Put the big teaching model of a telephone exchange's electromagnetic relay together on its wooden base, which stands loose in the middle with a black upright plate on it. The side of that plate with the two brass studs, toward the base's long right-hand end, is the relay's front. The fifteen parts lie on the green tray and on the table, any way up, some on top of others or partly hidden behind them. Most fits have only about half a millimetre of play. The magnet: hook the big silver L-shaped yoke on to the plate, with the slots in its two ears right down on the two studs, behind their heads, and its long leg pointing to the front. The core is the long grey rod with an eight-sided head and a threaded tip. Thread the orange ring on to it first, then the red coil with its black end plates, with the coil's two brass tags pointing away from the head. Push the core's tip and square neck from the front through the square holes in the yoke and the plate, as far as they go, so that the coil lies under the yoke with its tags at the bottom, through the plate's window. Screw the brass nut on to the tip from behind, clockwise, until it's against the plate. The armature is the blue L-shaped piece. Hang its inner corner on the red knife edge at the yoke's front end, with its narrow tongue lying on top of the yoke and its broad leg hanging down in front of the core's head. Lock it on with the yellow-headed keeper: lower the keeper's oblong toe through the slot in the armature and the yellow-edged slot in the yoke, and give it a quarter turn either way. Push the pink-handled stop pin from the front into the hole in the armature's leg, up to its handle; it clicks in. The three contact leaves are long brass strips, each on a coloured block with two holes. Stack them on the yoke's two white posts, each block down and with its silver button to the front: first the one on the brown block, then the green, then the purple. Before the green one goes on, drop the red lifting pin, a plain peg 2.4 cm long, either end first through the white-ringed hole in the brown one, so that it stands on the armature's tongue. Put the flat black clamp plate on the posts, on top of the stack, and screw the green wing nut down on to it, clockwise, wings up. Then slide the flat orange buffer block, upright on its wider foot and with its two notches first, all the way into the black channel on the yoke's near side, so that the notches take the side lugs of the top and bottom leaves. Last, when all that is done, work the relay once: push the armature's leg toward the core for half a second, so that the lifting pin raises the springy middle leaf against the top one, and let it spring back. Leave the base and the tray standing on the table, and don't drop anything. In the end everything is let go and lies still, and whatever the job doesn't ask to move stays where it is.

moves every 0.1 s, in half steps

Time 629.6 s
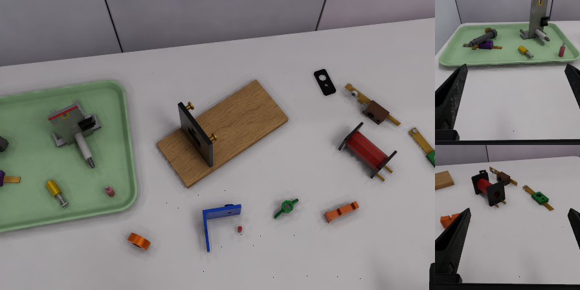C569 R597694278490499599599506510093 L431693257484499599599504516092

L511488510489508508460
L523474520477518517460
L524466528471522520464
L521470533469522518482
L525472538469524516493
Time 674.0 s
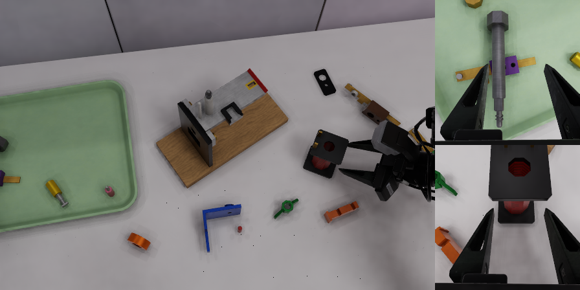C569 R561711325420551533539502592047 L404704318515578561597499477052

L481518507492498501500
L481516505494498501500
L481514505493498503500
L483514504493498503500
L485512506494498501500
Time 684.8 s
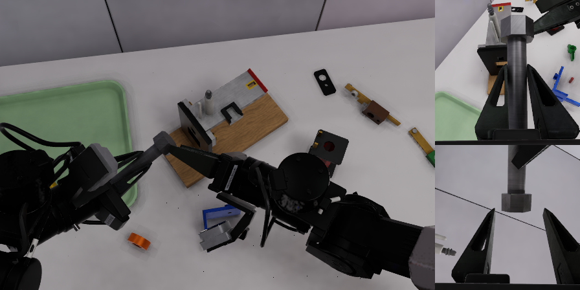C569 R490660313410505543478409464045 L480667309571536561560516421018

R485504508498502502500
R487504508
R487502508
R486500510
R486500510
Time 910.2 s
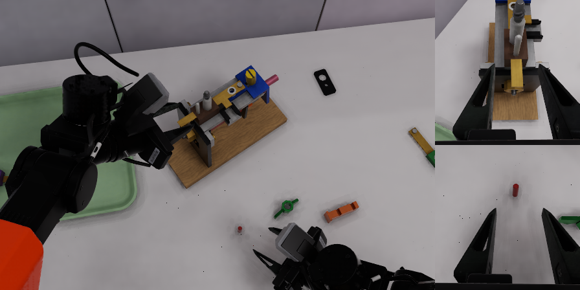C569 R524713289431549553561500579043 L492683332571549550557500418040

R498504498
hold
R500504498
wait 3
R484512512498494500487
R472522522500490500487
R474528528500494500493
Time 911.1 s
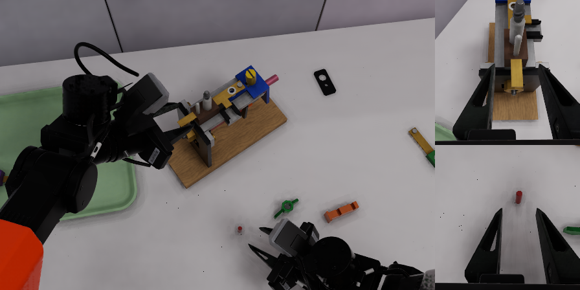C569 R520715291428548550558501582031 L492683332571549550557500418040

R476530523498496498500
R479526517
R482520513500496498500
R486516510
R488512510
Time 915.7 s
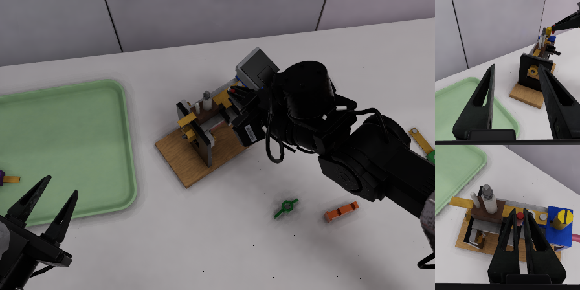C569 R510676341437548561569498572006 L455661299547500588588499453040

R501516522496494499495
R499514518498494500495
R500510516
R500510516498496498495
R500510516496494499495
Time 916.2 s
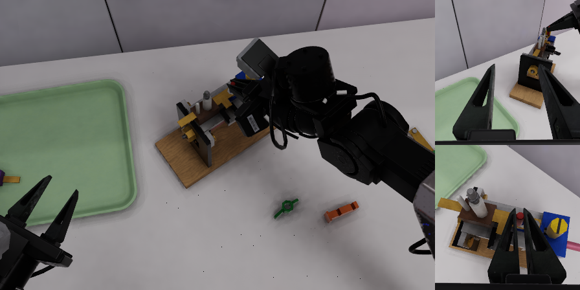C569 R510678345434549557565499576006 L455661299547500588588499453040

R502510516
R501508510
R497506504
hold
hold
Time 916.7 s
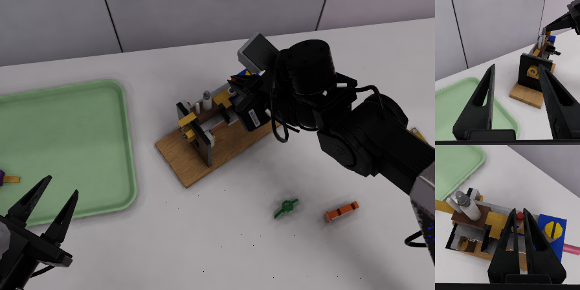C569 R510679346434550556565500576006 L455661299547500588588499453040

hold
R497508495
R495514491
R497516493
R497516495
R502506500
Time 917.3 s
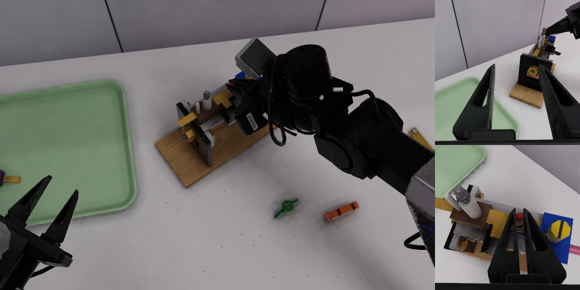C569 R510682346434550556565500576006 L455661299547500588588499453040

R506502499
R506502501
R504504501
R502504502
R499502504
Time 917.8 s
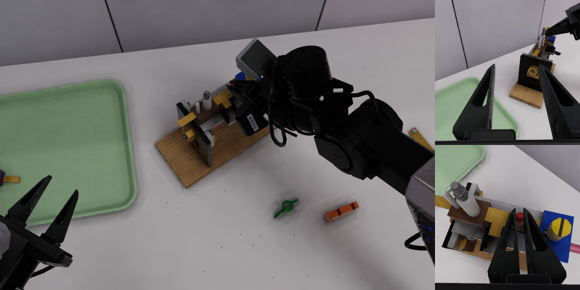C569 R510682346434550556565500576006 L455661299547500588588499453040

R498504500
R496506497
R498504498
R504504501
R504502501
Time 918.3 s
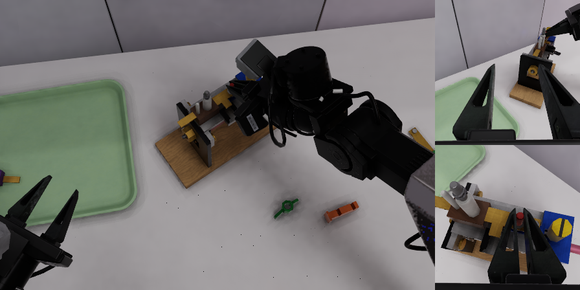C569 R510683346434550556565500576006 L455661299547500588588499453040

hold
hold
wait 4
R500500500500500500516
R500500500500500500516
R500500500500500500512
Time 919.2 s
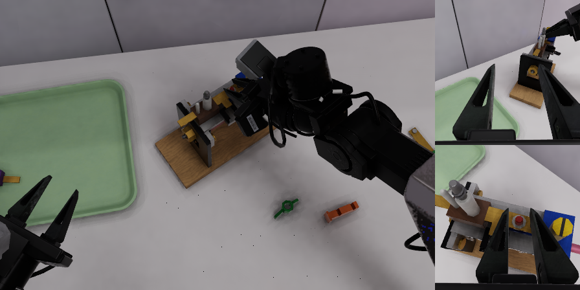C569 R510683346434550556565500576020 L455661299547500588588499453040

hold
hold
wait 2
R516490486
R530480474
R541468466
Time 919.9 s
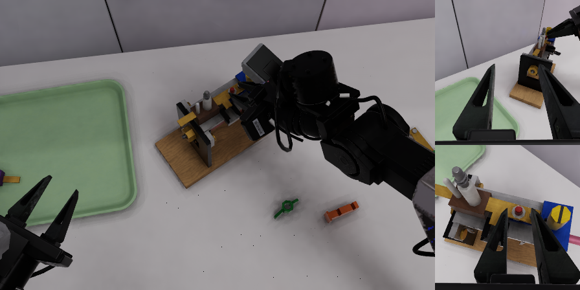C569 R513682343435551556565500576021 L455661299547500588588499453040

R541460466
R554476474495502495539
R569500482487504490539
R574514491486506488525
R550510493491506491507
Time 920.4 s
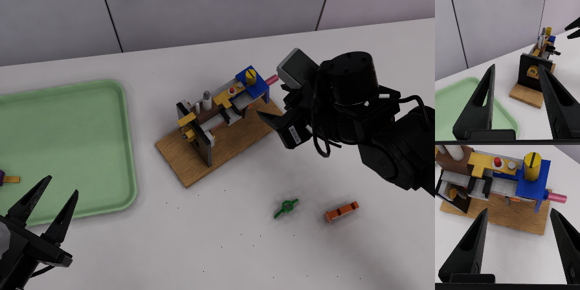C569 R527682339440560553567501574059 L455661299547500588588499453040

R548510493489504490500
R560514491486504488500
R574518495484508487500
R545504497491506493500
R545506495491504493500
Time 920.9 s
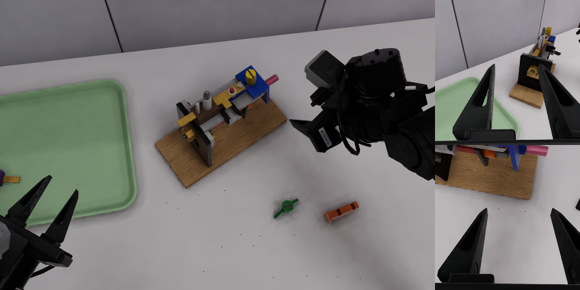C569 R541687337449572547570503571060 L455661299547500588588499453040

R558514492488504488500
R572522494484508485500
R545512497491506493500
R547512497491504493500
R559518495486504488500
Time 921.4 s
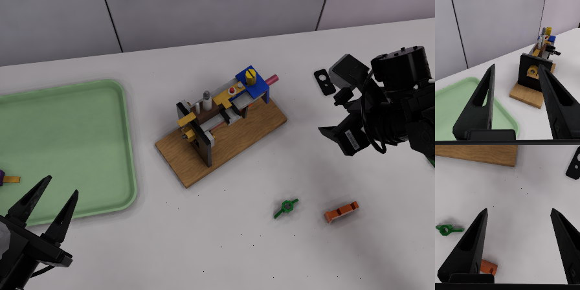C569 R555692335458582540573503568060 L455661299547500588588499453040

R572524494482508485500
R547514499489506490500
R549518497489506490500
R561522495486506486500
R574526495482508483500
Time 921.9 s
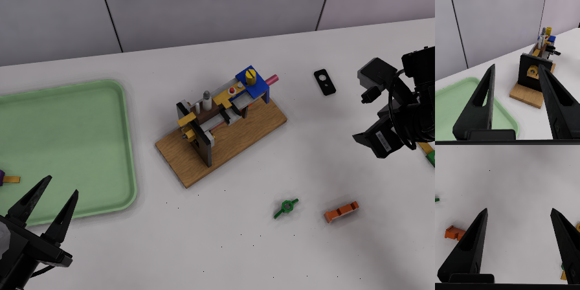C569 R570696333469590532576503564060 L455661299547500588588499453040

R545518499489504490500
R547520499489506490500
R559522495486506488500
R574526495482508485500
R547518499487506490500
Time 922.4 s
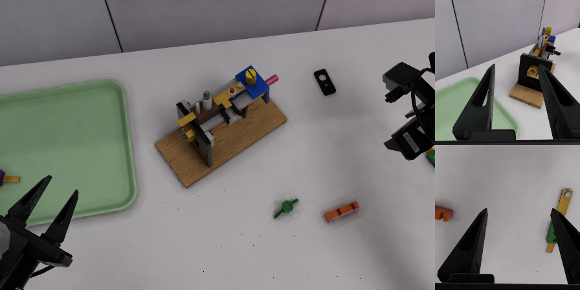C569 R584701331480596522580503560060 L455661299547500588588499453040

R545520499487506490500
R559524495486504488500
R570526494484506485500
R549520497487506490500
R536516499489504492500
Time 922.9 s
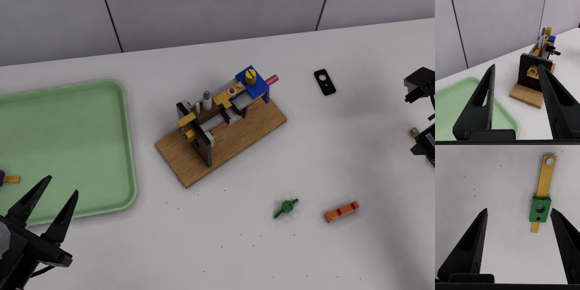C569 R597705330490599512582502557060 L455661299547500588588499453040

R536516499489504492500
R536516499491504493500
R528514500493502493500
R522510499495502495500
R518506501497502495500
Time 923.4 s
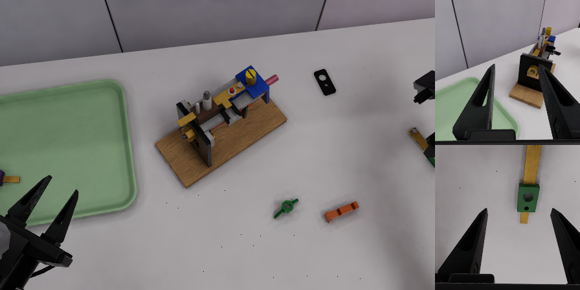C569 R603708329495600506583501556060 L455661299547500588588499453040

R518506501497502495500
R516506500496502497500
R516506500496502497500
R516506500497502495500
R510504501
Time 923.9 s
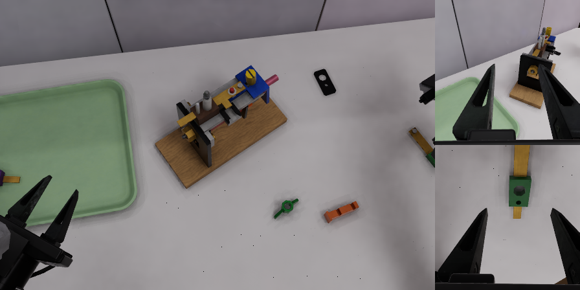C569 R607709329498600503584500554060 L455661299547500588588499453040

R506502501
hold
hold
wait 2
R497522506500500502488
R493540509500502502488
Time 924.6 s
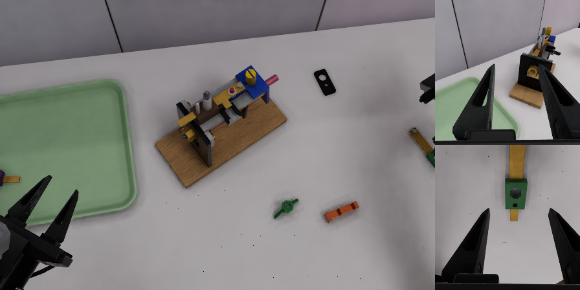C569 R607711330498600504584499554052 L455661299547500588588499453040

R492548503497502504493
R492542499
R494532499
R496526499
R496520499
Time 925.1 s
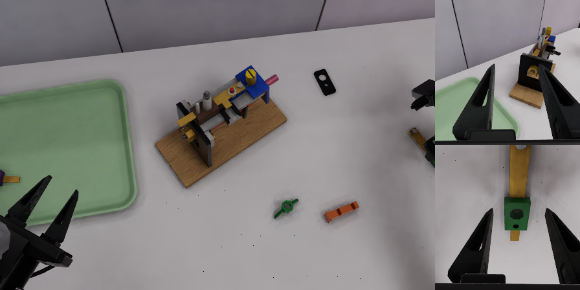C569 R607719330498600503584500554049 L455661299547500588588499453040

R494518499
R496518499
R496518499
R494518497
R494514497
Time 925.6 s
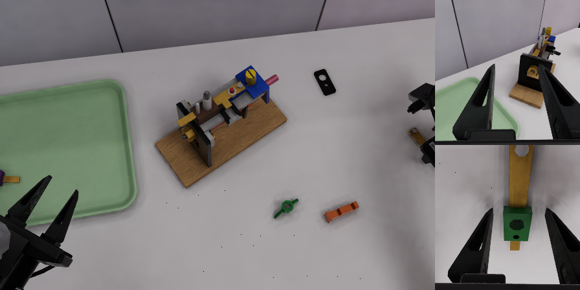C569 R607723330498600503584500554049 L455661299547500588588499453040

R496508497
R496502499
R496502499500502502460
R496502499500502502460
R496502499500500502466
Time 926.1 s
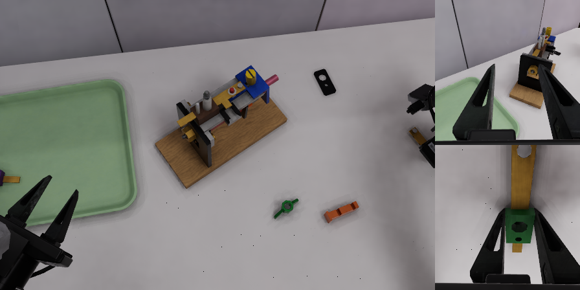C569 R607724330497600503584501554025 L455661299547500588588499453040

R496502499500500500476
R498500500500500500476
R498500500500500500476
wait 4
R498470500 L510510503487502494508
R498440500 L519522507471504488508
R501446506 L517514507479504491505
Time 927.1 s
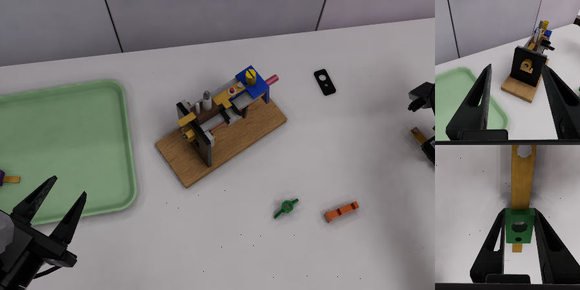C569 R606719329497600501584502554025 L457663299548507587588489453047

R488444510509508505490 L517512507481502491500
R473436508510514512490 L521518507475502488500
R474440510511512510490 L521514505477504489500
R465442505510516512490 L521516507477504489500
R453446501509520520490 L523518507474502486500
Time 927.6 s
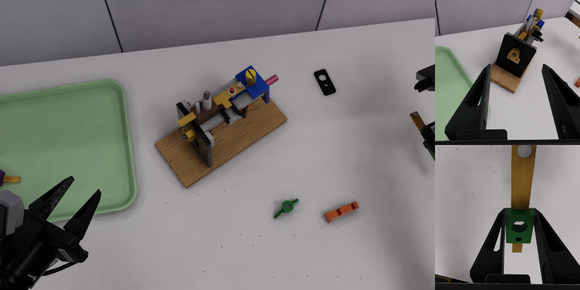C569 R598707330486599506590510542025 L461667300551519584585471455047

R462456500508514515490 L521516505479502489500
R464454497506516515490 L525514506480504487500
R451450491505520523490 L529516506474504482500
R462458494506512517490 L523514505480502487500
R463456490506512517490 L527512506480502485500
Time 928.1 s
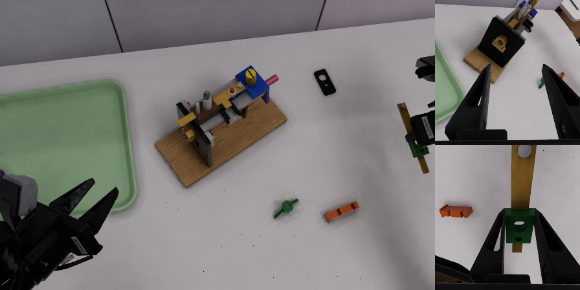C569 R587698329471595511593525529025 L467670300555527579579452461047

R451452489503518523490 L536512505477502480500
R463462490504512517490 L530512504482502487500
R463460489504512517490 L534512503482502483500
R452454485500518524490 L540510502479500477500
R464462487501512518490 L532510503486500484500
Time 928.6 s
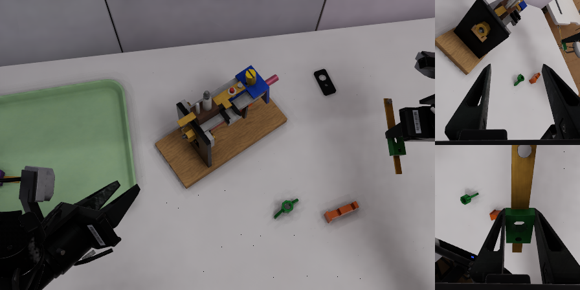C569 R575690326456589515589542515025 L475672301560530574569433471047

R466460487503512519490 L536510501486500484500
R452456485500518524490 L546510501481500475500
R464464487504510517490 L538508500487502482500
R464460485504510517490 L540508500488500482500
R454454483500518524490 L550504501486496474500
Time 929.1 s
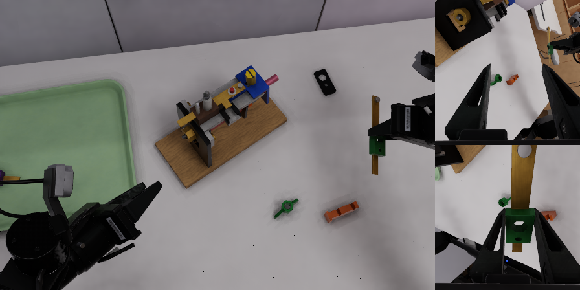C569 R564682324443580519581558501025 L484672301564527572554418482047

R464462485503510519490 L543506498488498482500
R464460481503510519490 L547508497489498480500
R452454481500518526490 L555500498488496472500
R462462480503510519490 L545506495493500481500
R465460475503508521490 L547506495491498480500
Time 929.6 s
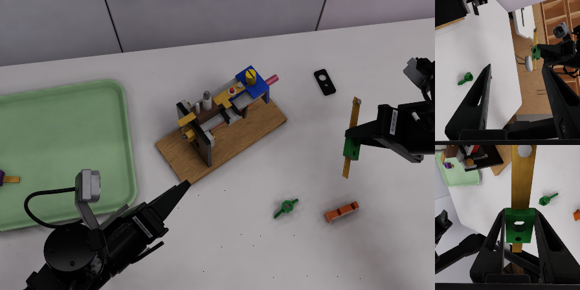C569 R554675320432569525569572490026 L494672301566519572536407491047

R455456473498514528490 L557500498488494472500
R467468477501506518490 L547504497493498481500
R470470467499504522490 L549510495491498480500
R461470462491506531490 L559504497488494472500
R475480466497500520490 L574500495489496468500
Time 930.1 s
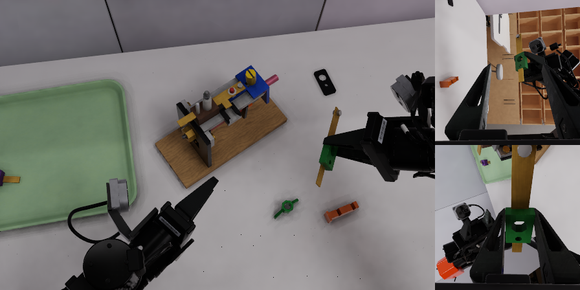C569 R543670314420555524551584479026 L506669301565509576512401501047

R496484485505500505490 L576504495487496468500
R504488499 L576504495487494468500
R504492501 L578504495487494466500
R504494503 L578504495487496466500
R504492503 L578506495487496468500
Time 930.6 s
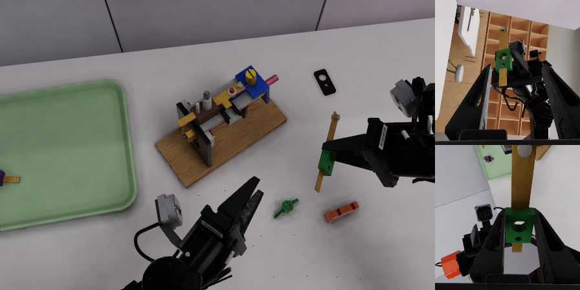C569 R543669312419553525550584480026 L522668300560497580479403512047

R504494503 L549508497492498483500
R502496500 L545508497494498485500
L542502500493494479500
L549500495493496479500
L533508497495498491500
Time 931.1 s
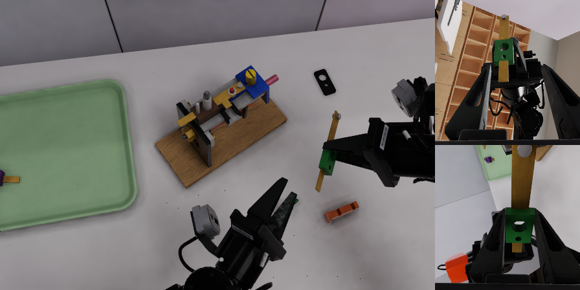C569 R543668312419553526550585481026 L532668300556493583463409517047

L527504498497500492500
L522500501496498487500
L524500500496498489500
L522502499497498492500
L520500499497498492500
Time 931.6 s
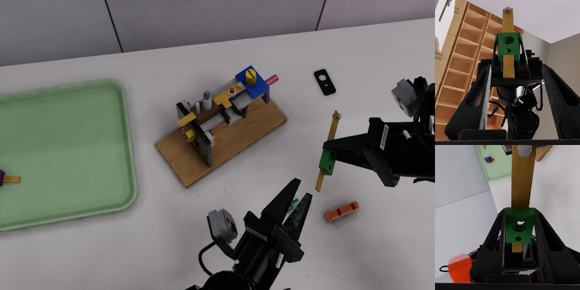C569 R543668312419553526550585481026 L536667299553490584455413518047

L520502499497498492500
L520500499497500492500
L516502500499500494500
L508500501
L504502501
